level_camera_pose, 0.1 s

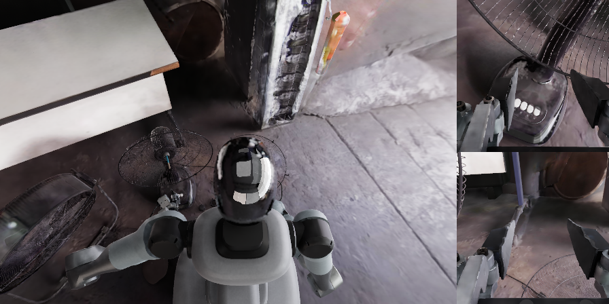R 58 1255 647, -54 4 84, 84 8 54, 49. L -302 1301 507, -31 50 81, 83 -27 49, 48. Camera 1591, 0 87 50, 100 0 0
R514814412446504584584508554049 L425825377469550581583473549048

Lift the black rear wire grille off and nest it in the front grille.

R510812412442498581581506558048 L418822375469542585586474544048
